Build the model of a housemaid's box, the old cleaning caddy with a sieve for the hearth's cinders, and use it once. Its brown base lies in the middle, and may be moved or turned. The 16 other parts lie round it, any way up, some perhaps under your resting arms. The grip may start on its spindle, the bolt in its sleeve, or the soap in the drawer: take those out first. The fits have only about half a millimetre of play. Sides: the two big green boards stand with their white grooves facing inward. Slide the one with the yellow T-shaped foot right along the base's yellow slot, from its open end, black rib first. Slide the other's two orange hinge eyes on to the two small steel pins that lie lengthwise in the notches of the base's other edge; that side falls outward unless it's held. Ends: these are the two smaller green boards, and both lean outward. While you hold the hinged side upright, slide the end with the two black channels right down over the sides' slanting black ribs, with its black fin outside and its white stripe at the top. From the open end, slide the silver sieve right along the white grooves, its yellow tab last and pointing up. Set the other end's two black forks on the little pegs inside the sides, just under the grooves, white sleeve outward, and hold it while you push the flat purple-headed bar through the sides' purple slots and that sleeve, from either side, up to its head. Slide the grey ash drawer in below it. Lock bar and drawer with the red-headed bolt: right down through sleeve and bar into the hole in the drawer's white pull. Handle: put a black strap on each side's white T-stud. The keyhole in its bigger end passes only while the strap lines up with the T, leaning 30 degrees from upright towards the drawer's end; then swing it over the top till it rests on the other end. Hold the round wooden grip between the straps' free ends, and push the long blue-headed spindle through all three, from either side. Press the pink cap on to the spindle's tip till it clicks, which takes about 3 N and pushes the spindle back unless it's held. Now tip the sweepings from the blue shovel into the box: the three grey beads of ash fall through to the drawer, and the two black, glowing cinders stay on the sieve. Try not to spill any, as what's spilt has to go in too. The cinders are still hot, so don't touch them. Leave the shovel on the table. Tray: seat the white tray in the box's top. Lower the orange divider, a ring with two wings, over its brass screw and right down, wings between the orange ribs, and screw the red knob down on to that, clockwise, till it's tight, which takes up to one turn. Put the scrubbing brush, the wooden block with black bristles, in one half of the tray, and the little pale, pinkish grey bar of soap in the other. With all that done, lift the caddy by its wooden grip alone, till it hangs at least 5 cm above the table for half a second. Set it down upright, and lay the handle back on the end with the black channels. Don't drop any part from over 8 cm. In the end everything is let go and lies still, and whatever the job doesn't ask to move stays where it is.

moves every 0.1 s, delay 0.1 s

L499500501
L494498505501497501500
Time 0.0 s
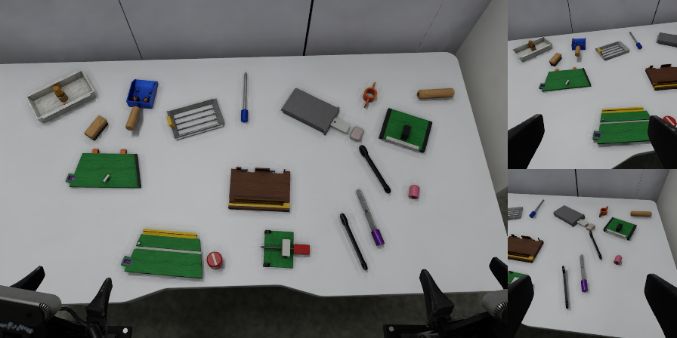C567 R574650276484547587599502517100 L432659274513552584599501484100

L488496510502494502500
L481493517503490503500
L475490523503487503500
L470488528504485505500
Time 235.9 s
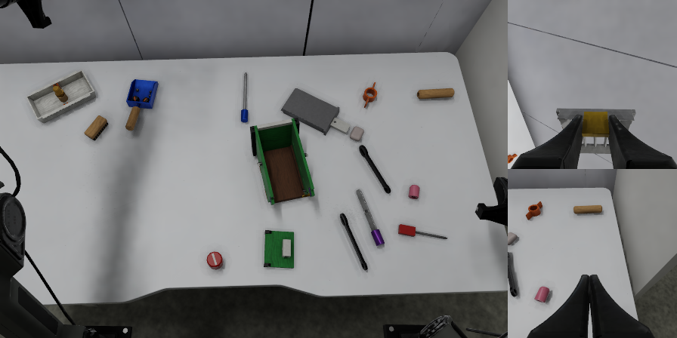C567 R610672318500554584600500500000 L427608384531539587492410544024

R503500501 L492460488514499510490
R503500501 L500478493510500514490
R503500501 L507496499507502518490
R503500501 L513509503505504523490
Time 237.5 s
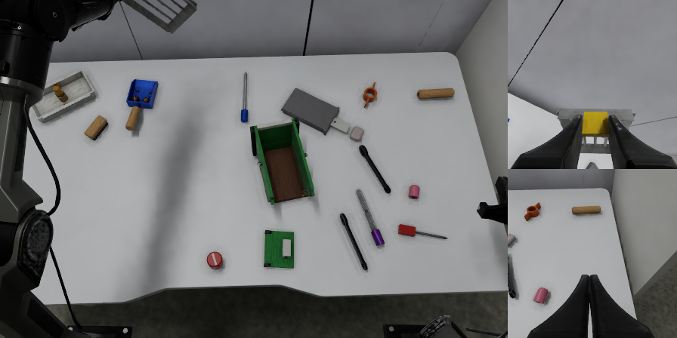C567 R611672318500554584600500500000 L450621384525550583575436516024

L517505496507511523490
L517504496507511522490
L518504495508511522490
L518503495508511522490
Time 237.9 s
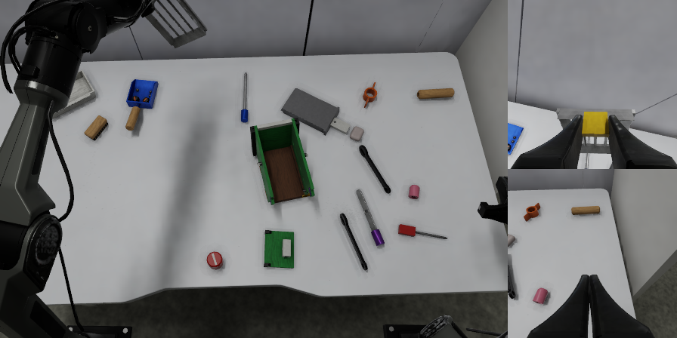C567 R611672318500554584600500499000 L457626383524554581590456503024

L518503495508512522490
L518501494508512521490
L518502494509513521490
L519502493509513521490
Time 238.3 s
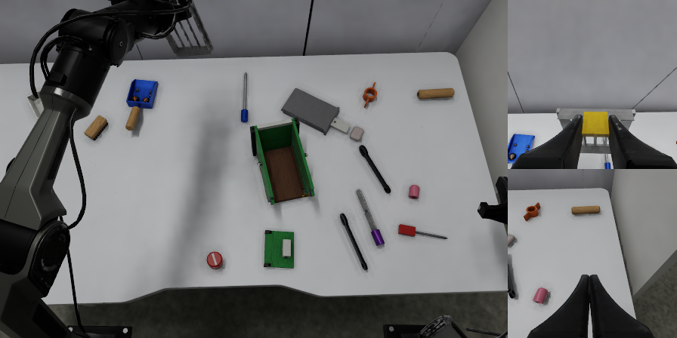C567 R611672318500554584600500499000 L465631381524556580597477487024

L519501493509513521490
L519500492509513520490
L519499492509514520490
L519500491509514520490
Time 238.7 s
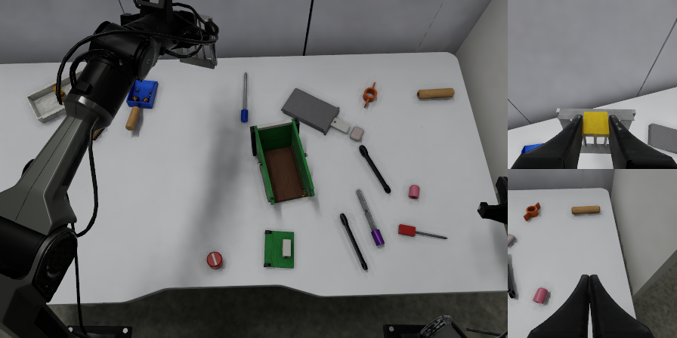C567 R611672318500554584600500499000 L473636378524557578596500471024

L520499491510514520490
L520499490510514519490
L520499490510515519490
L520498490510515519490
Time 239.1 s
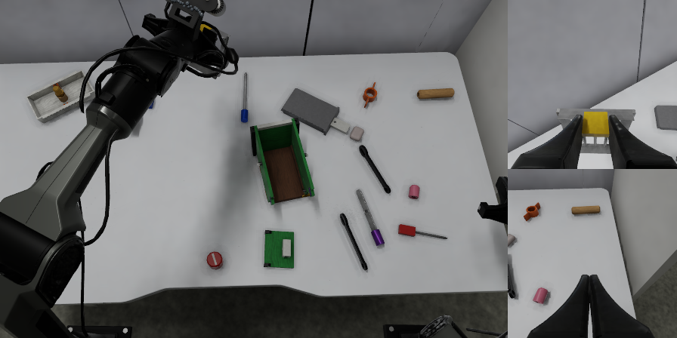C567 R611672318500554584600500499000 L480640375525558577587522456024

L520498489510515519490
L519498489510514517490
L516497490509513515490
L513495492508511512490
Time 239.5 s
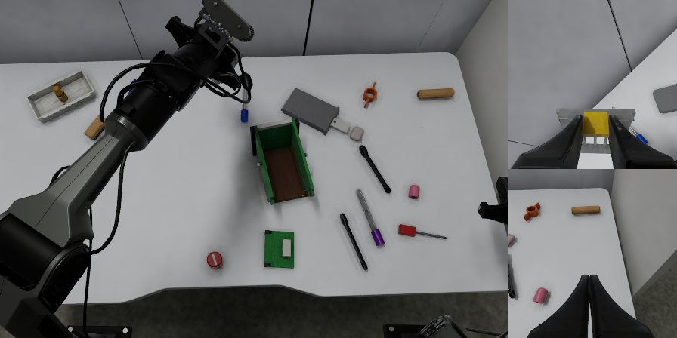C567 R611672318500554584600500499000 L488643372526559577572541444024

L507492495507507507490
L505492496507506506490
L504492496506505505490
L505491496506505506490
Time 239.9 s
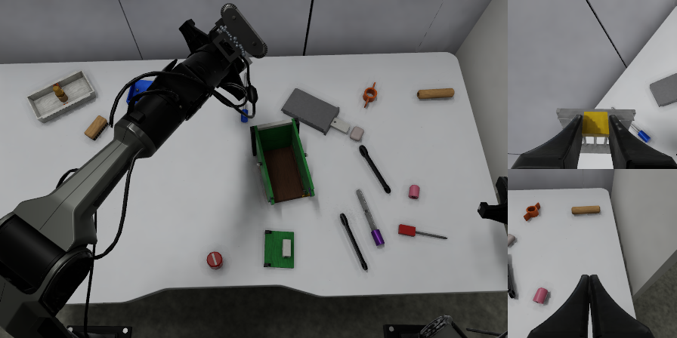C567 R611672318500554584600500499000 L491644370527558576563549440024

L506491495506505506490
L506492495506506506490
L505494496506506506490
L503493497505504504490
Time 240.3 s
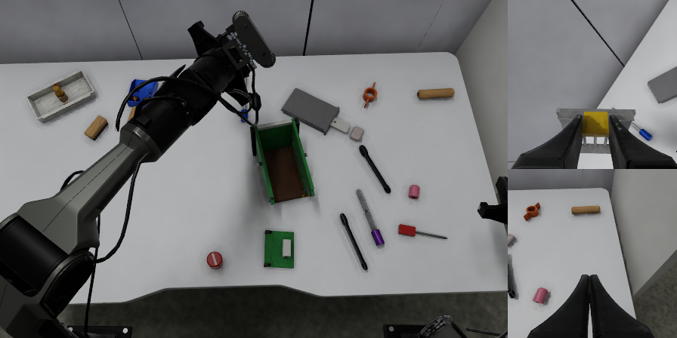C567 R611672318500554584600500499000 L494645368528558576556555438024

L500491499504503502490
L499490499504501500490
L498490500504501500490
L498490500503500499490
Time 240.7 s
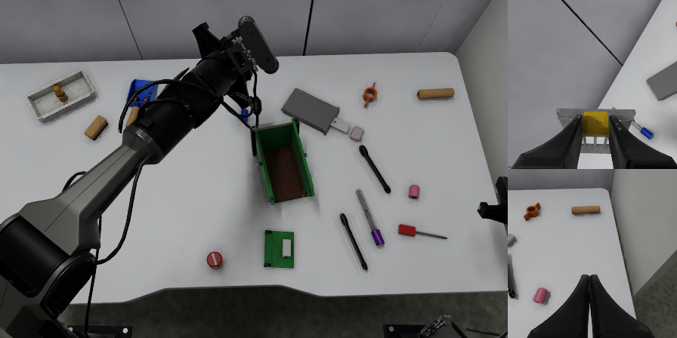C567 R611672318500554584600500499000 L495646368528558576552558437024

L498489500503500499490
L498489500503500499490
L498489500503500499490
L498489500503500499490
L498490500
L499493500
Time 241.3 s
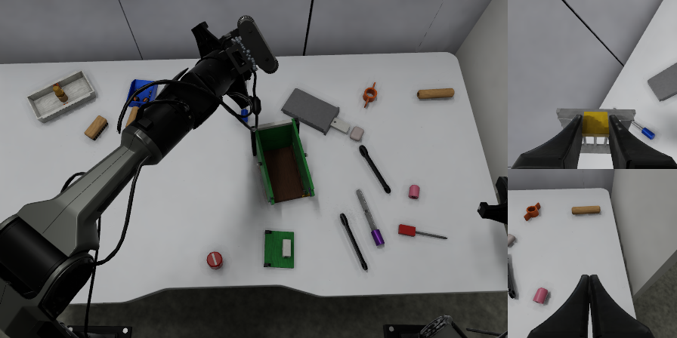C567 R611672318500554584600500499000 L494644368528557577552558438024

L500496500
hold
hold
L508502495503505505490
L515505490505510511490
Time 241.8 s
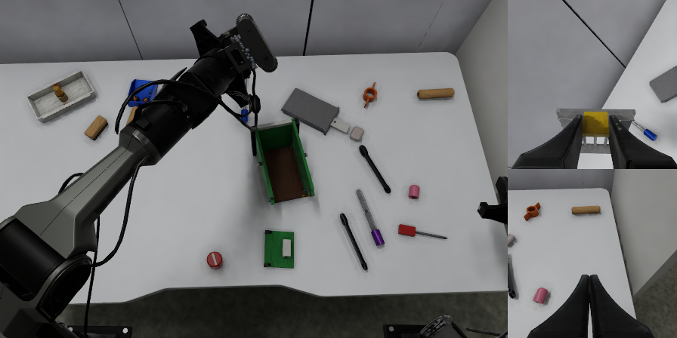C567 R611672318500554584600500499000 L494643368528556578552559438024

L522508486507515515490
L524510484508517518490
L523511483508517518490
L522510483508516518490
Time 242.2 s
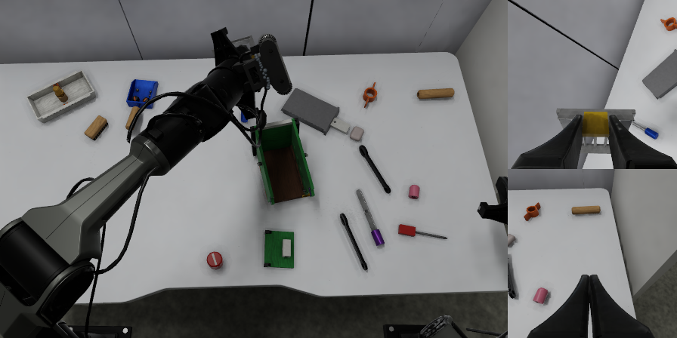C567 R611672318500554584600500499000 L501646363532556577533569436024

L522510482508516518490
L522510482509517518490
L522510481509517518490
L521511480509517517490
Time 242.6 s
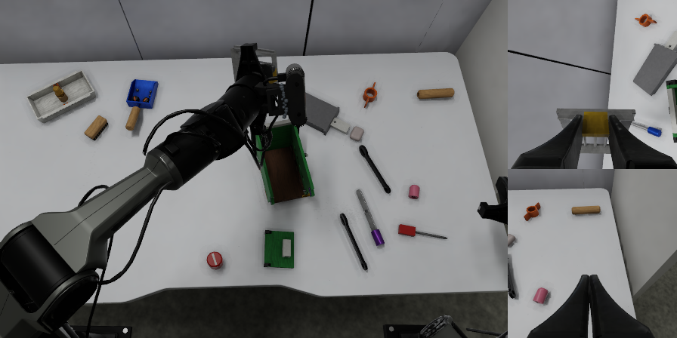C567 R611672318500554584600500499000 L509649357535556575507579438024

L521511479509517517490
L521511479509517517490
L520510479510517517490
L519510478510517517490
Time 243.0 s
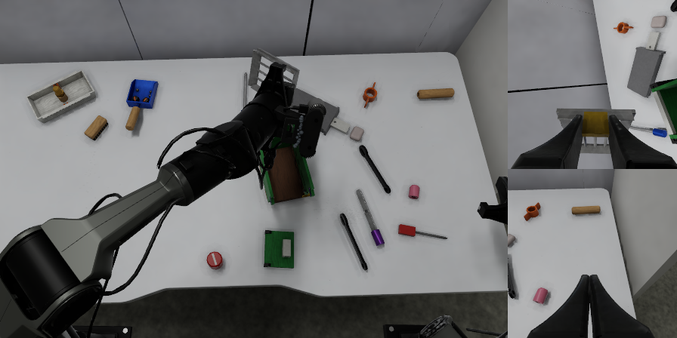C567 R611672318500554584600500499000 L516652351540555573482583447024

L519511477510518516490
L519511477510518516490
L518511476510518516490
L518511475511517516490
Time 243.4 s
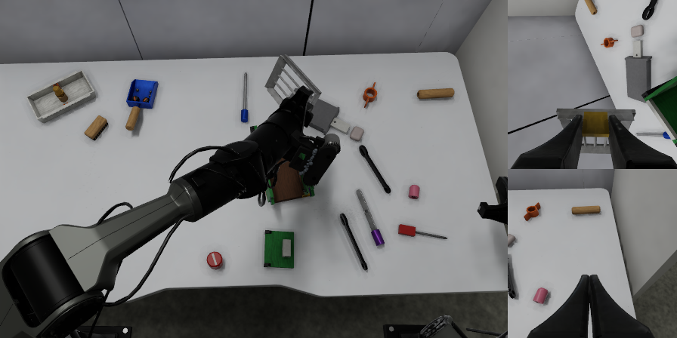C567 R611672318500554584600500499000 L523655343545555570459583462024

L517512475511517516490
L516512475511518515490
L511515473509516516490
L506518471508514517490
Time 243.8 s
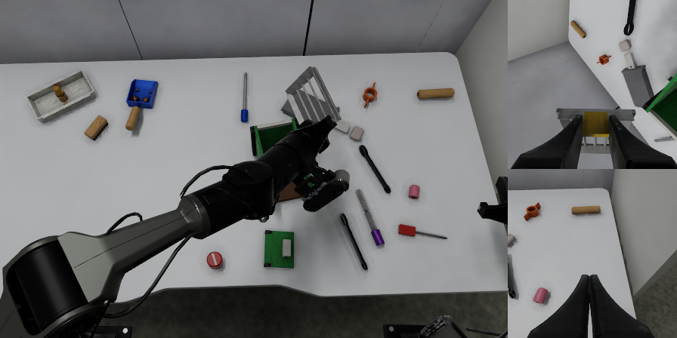C567 R611672318500554584600500499000 L529658335550555567440578480024

L488520475500503514490
L472522481493493511490
L471517491492490508490
L467519491490487507490
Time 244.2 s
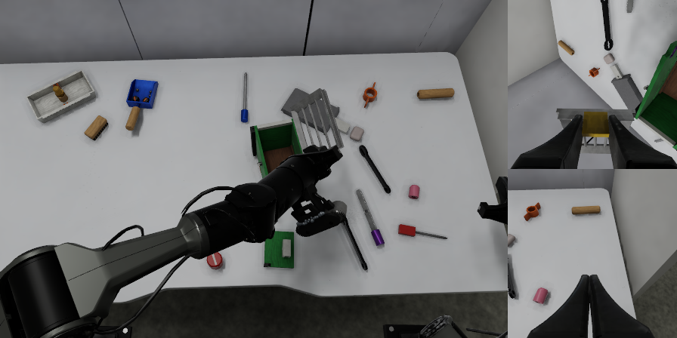C567 R611672318500554584600500499000 L527663326547561564430570485024

L465522487488486508490
L470519487490488507490
L468521484488488508490
L465522481487487508490
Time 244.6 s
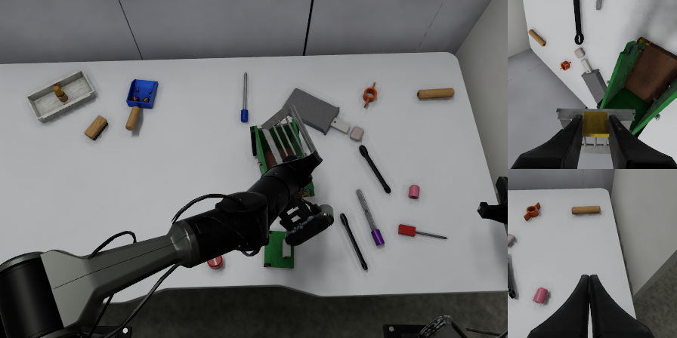C567 R611672318500554584600500499000 L518668323535570562430564468024

L468520482488489508490
L467521479488489509490
L465521476487489510490
L467520477487490509490
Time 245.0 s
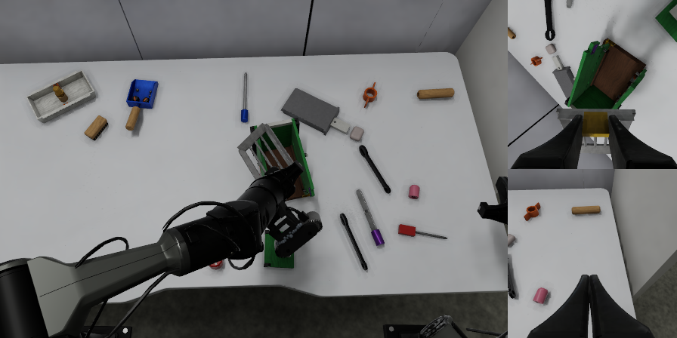C567 R611672318500554584600500499000 L509672317524579557431555453024

L473520470485490507490
L480521462483489505490
L486517467486491503490
L494515464485491500490
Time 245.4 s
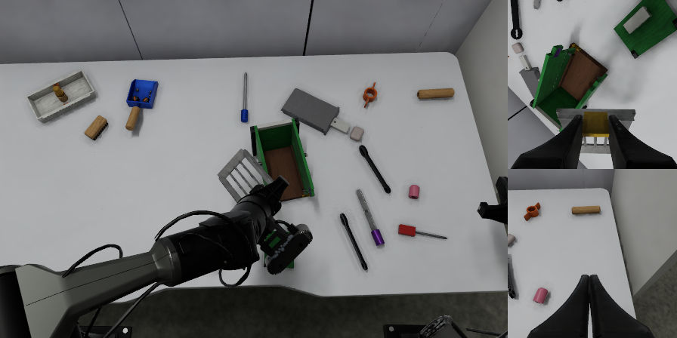C567 R611672318500554584600500499000 L503677307515587547434544439024

L501514462485491498490
L504513463486492497490
L505512460485491497490
L505512457483490497490
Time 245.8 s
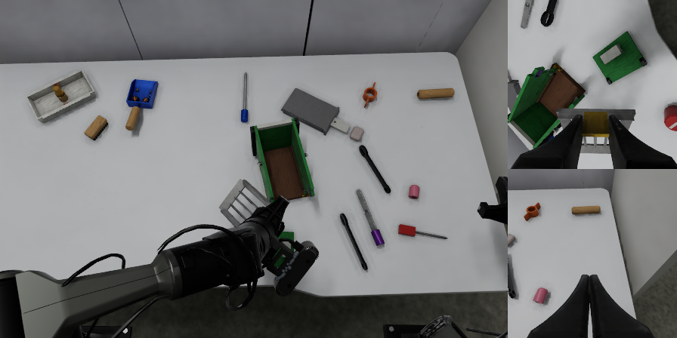C567 R611672318500554584600500499000 L505679297516592536441538429024

L503511460484491498490
L503510458484491499490
L503509456483491499490
L502508458484491500490
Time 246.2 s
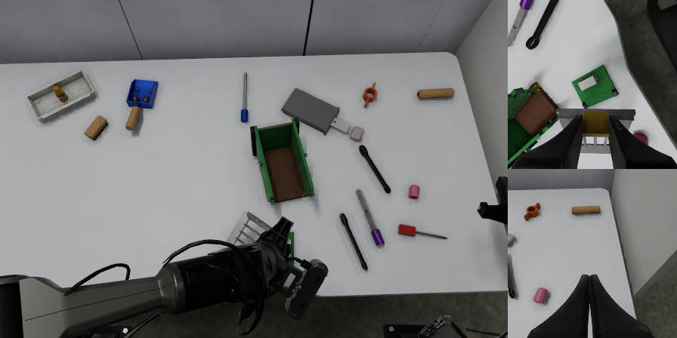C567 R611672318500554584600500499000 L509681284519596523450529419024

L504511467489498504490
L507514476495505508490
L509516491502512512490
L509516502506516513490
